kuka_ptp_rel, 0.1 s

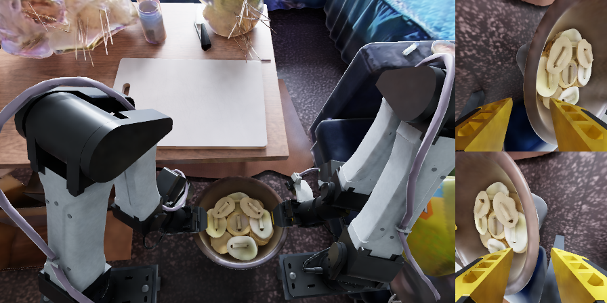R joints -15 126 14 17 -24 -16, 138 -193 300, 4 42 -91, 1 -91 -42, 55. L joints -33 127 17 34 21 -34, 143 65 298, 0 -43 -90, -4 -90 43, 53. Camera 15 3 983, 45 -7 -89, -8 -100 4

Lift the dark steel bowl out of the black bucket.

R: PTP_REL {A1 0.56, A2 1.03, A3 0.30, A4 0.97, A5 -0.03, A6 0.55}
R: GRIP(54.0)
L: PTP_REL {A1 -0.14, A2 1.00, A3 0.50, A4 0.58, A5 -0.03, A6 -0.13}
L: GRIP(51.8)
